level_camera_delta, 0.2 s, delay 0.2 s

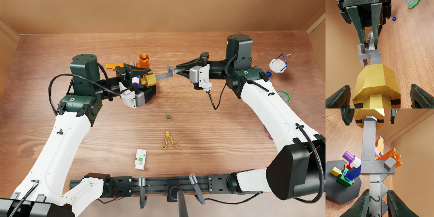R 55 522 314, -95 26 18, -8 -73 67, 18. L -52 508 268, 87 31 37, -1 79 -62, 62. Camera 785, -1 95 32, 100 1 0

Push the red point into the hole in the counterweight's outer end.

R500497501502501500487 L467477484506502498501
